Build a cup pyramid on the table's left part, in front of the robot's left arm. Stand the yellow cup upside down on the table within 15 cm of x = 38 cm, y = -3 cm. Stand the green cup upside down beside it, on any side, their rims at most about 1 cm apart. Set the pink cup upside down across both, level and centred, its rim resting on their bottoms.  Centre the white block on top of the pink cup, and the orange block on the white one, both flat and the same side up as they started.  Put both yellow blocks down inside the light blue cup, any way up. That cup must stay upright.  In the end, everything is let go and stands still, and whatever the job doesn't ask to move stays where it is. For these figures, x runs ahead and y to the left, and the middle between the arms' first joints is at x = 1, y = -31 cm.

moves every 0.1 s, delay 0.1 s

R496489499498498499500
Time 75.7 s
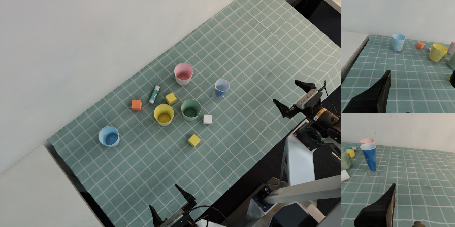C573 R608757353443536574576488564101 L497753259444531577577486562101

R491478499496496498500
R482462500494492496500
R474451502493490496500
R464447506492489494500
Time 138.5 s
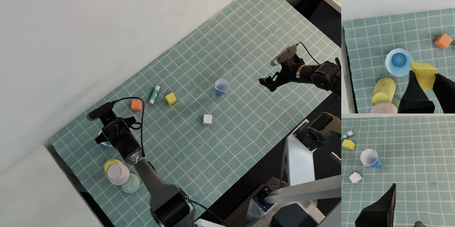C573 R592744366463583542575500566100 L453753314482595527583499556027

L480502490499489499490
L488504493498493499490
L494505496497496499490
L497506497497498499490
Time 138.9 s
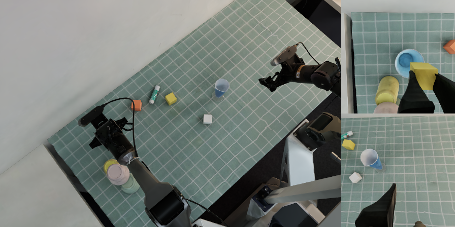C573 R592744366463583542575500566100 L448755312482595524576498565027

L498506498497499499490
L498506498
L498505498497499499490
L498505498497499499490
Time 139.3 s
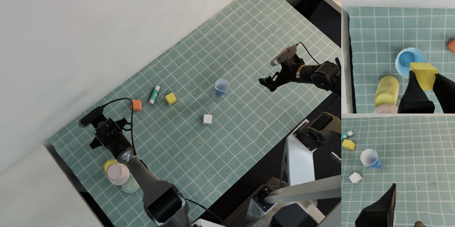C573 R592744366463583542575500566100 L448758312484596521576498565027

L498503498
L498500498
L498497499
L498496499
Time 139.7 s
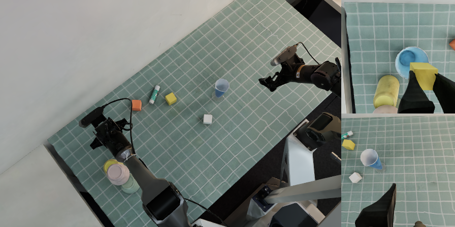C573 R592744366463583542575500566100 L448760312485597519576499565027

L498497499
L499498499
hold
hold
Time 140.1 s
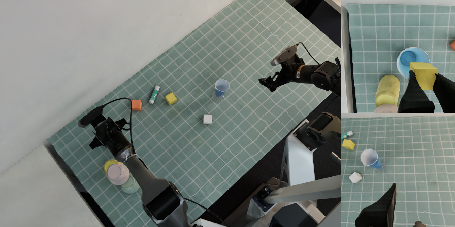C573 R592744366463583542575500566100 L447759311484597519575499566027

hold
L495509501
L489519503499500499490
L489529504498500498490
L490534505
L493532505499501499490
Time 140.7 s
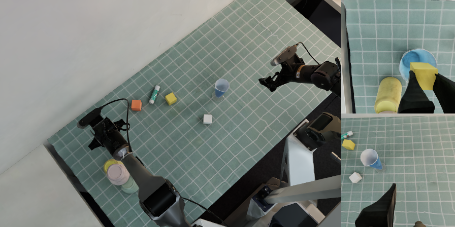C573 R592744366463583542575500566100 L445765311486598516574500567027

L495529505499501499490
L497525503498501498490
L498521502
L498515502
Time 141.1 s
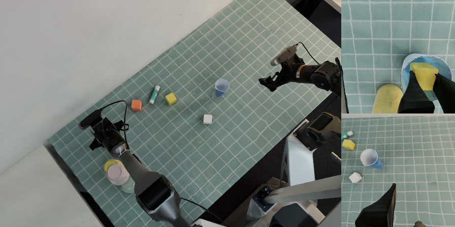C573 R592744366463583542575500566100 L444775312488598513574500567027

L498509503
L498506502
L499505501
L500504500
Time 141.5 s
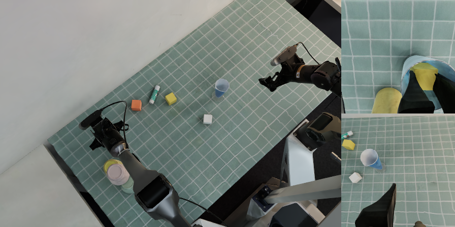C573 R592744366463583542575500566100 L444777313488598513574500567027

L500504500
L500504500500501500514
L500503500500501500506
hold
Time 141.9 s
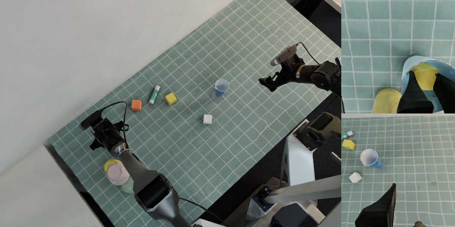C573 R592744366463583542575500566100 L444777313488598513575500566035

hold
hold
hold
hold
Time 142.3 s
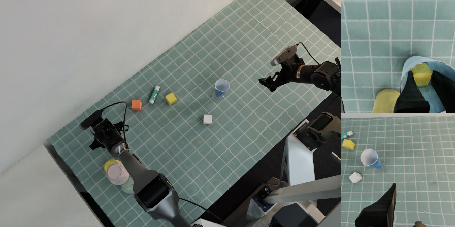C573 R592744366463583542575500566100 L444778313488598514575500566034

L500491500501500501500
L500481500502500502500
L500467500504500504500
L500453500506500505500
L507441505508500506528
L514437511508501507528
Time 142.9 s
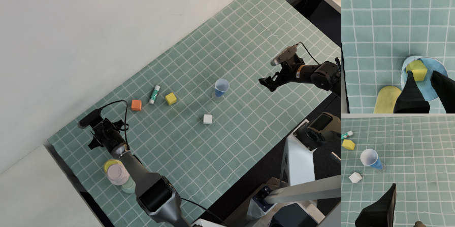C573 R592744366463583542575500566100 L443770313485597517575500566039

L522454521506502505516
L530474530504503503500
L533490532502503501500
L533499531500503500500
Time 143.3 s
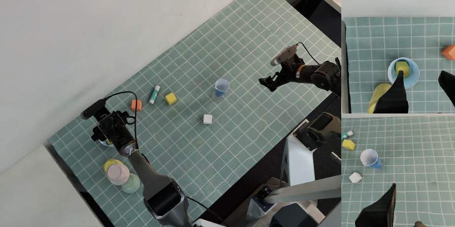C573 R592744366463583542575500566100 L449758320480595524577500563061

L532504530500503500500
L532507530499503500500
L534507529
L535507529500502500500
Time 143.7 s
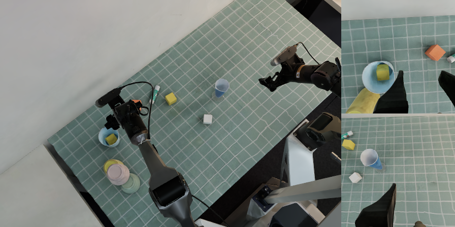C573 R592744366463583542575500566100 L460760330481595525580500560061

L535507527500502500500
L536507526500502500500
L536506526500502500500
L537506525500502500500
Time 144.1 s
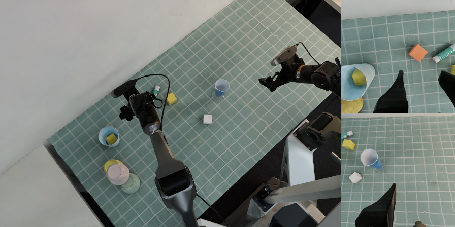C573 R592744366463583542575500566100 L471764339483595525582500557061

L538506523500503500500
L539506521
L539506519500502500500
L527503513
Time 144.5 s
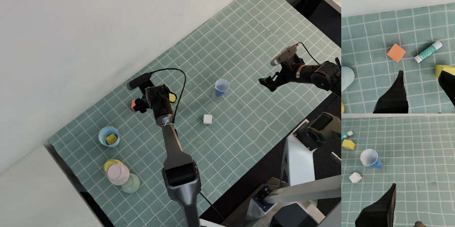C573 R592744366463583542575500566100 L483768347484595526584500554061

L524502511500501501500
L521501509
L522501509500501501500
L521501508
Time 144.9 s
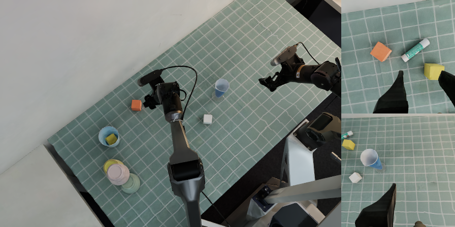C573 R592744366463583542575500566100 L491770351484595526585500552061

L516499506
L512498504
L511498504
L511498503500500500500
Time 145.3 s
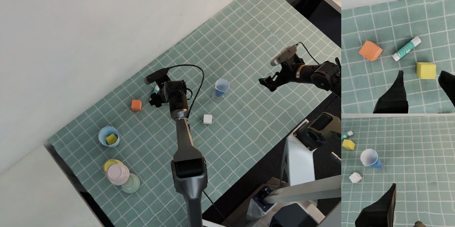C573 R592744366463583542575500566100 L496771353484595526586500551061

L511498503
L511498503
L511498503
L509497502
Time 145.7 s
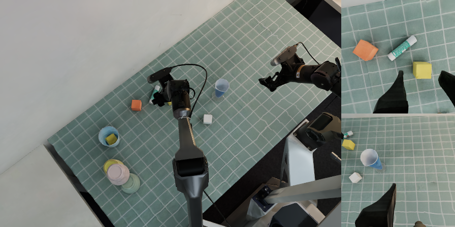C573 R592744366463583542575500566100 L498772354484595526586500551061

L506497501
L503496501
L502496501
L502495500
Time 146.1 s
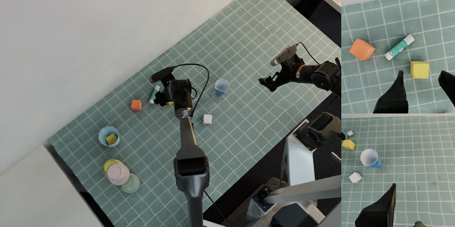C573 R592744366463583542575500566100 L500772354485595526586500550061

L502495500
L502496500
L502497500
L501498500
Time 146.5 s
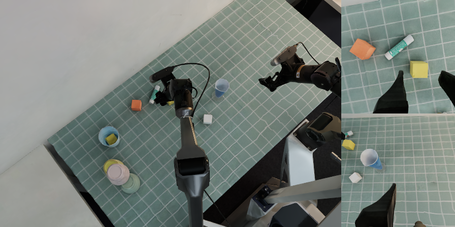C573 R592744366463583542575500566100 L500772354484595526586501551061

hold
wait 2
L503511502
L506523503
L505532504
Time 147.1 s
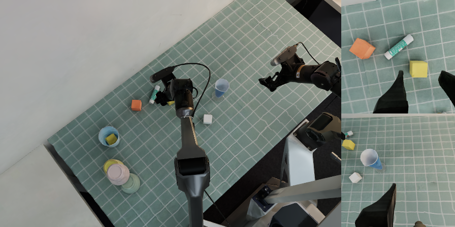C573 R592744366463583542575500566100 L501772354484595526586501551061

L503537505
L501532504
L500525504
L500515503
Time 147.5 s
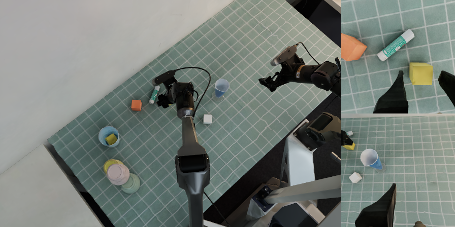C573 R592744366463583542575500566100 L502782355484595525586501551061

L499509502
L500506501
L500505501
L500505500500501501460
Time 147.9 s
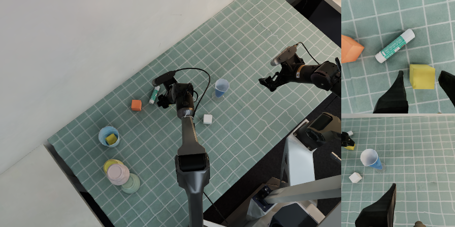C573 R592744366463583542575500566100 L502783355484595526586501551061

L500505500500501501460
L500505500500500500460
L500503500500500500472
L500502500500500500474
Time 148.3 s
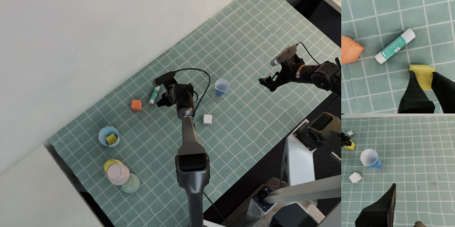C573 R592744366463583542575500566100 L501784355483595526586501551027

L500501500500500500474
L500501500500500500474
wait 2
L500492500
L500483500501500500490
L495470498
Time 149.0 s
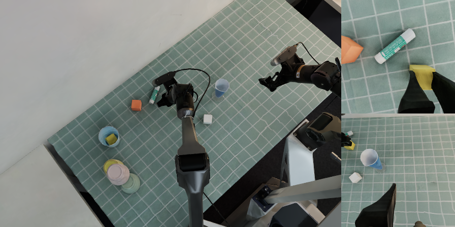C573 R592744366463583542575500566100 L501784355483595526586501551027

L491458497502500500490
L479454492503499500490
L470458488503498500490
L463465484502497500490
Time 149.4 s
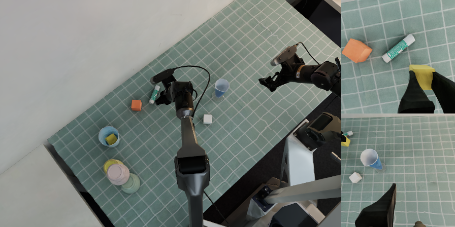C573 R592744366463583542575500566100 L499776355482595527586501551027

L462472480500497499490
L463477477500497499490
L464479476
L465479475500497499490
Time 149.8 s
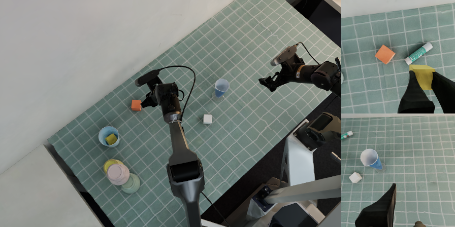C573 R592744366463583542575500566100 L486768349481594528584501555027

L465478475
L466478474501497500490
L467478472
L468479471501497500490
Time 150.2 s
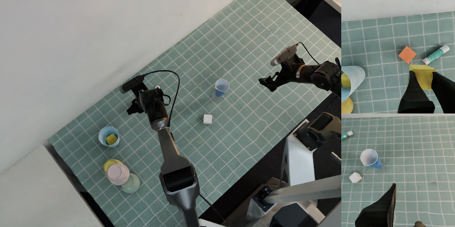C573 R592744366463583542575500566100 L474764342480594527582501557027

L469478471
L470478470501497500490
L471478469
L472479468501497500490
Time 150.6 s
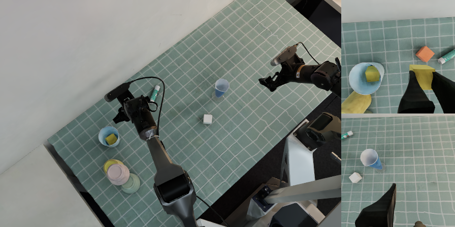C573 R592744366463583542575500566100 L463759333479594527580501560027

L473480466
L475480464501497500490
L477481464
L485485475
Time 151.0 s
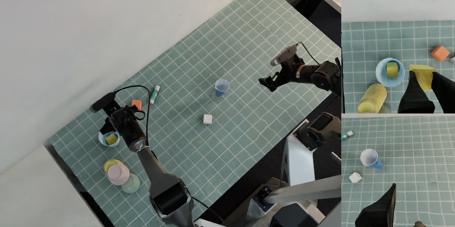C573 R592744366463583542575500566100 L454754322477594526577501563027

L488492479500499499490
L490497479
L491500479500498498490
L490499481
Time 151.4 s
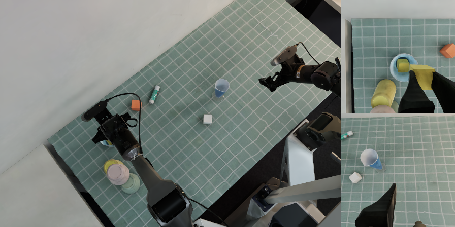C573 R592744366463583542575500566100 L449754314478595524576501565027

L493495489
L497496495501500500490
L499498499
L500501500
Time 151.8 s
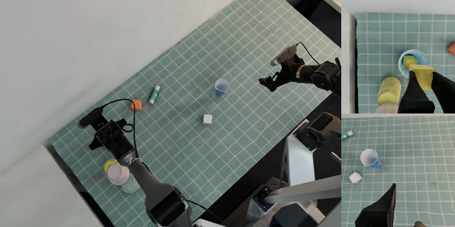C573 R592744366463583542575500566100 L447755311478595523575501566027

L500503500
L500504500500501499490
L500504500
L500504500
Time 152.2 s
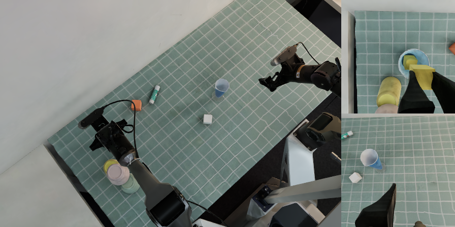C573 R592744366463583542575500566100 L447757311479595523575501566027

L500503500
hold
hold
hold
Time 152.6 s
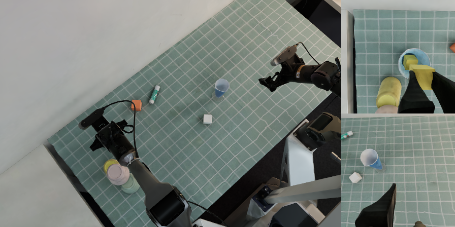C573 R592744366463583542575500566100 L447758311479595523575501566027

hold
L496507502
L492515503
L491523503
L492527503
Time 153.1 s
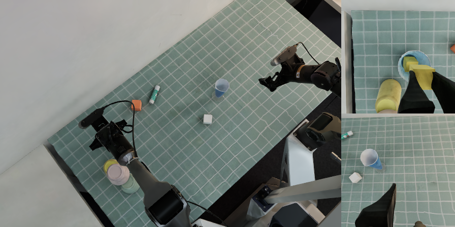C573 R592744366463583542575500566100 L446761312479595524576500565027

L495527503
L496526504
L496522503
L497518503
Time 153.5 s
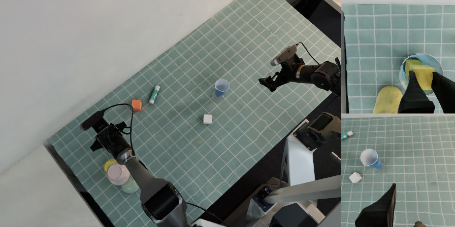C573 R592744366463583542575500566100 L444770312480595523576500565027

L497511502
L498508501
L499504500
hold
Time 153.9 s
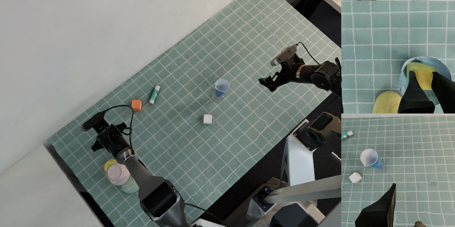C573 R592744366463583542575500566100 L444774313480595523576500565027

hold
hold
L499499500500499499514
L499500500500499499506
hold
